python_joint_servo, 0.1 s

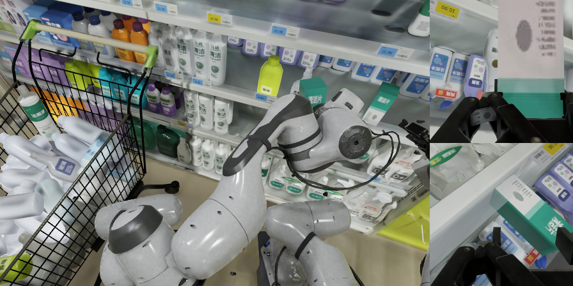R joints 7 -78 -69 -144 -10 134 -15, 291 -619 424, 90 21 -37, 13 69 71, 66. L joints 13 -45 -69 -115 4 131 -71, 299 -274 516, 82 -6 -57, -4 99 -15, 58. Camera -311 16 1141, 60 1 -80, 2 -100 0
right.servo_j([0.120, -1.357, -1.212, -2.513, -0.173, 2.347, -0.261])
right.gripper.move(0.066)
left.servo_j([0.233, -0.790, -1.198, -2.004, 0.070, 2.291, -1.246])
left.gripper.move(0.058)

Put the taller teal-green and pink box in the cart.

left.servo_j([0.089, -0.829, -1.035, -2.125, 0.017, 2.225, -1.262])
left.gripper.move(0.018)
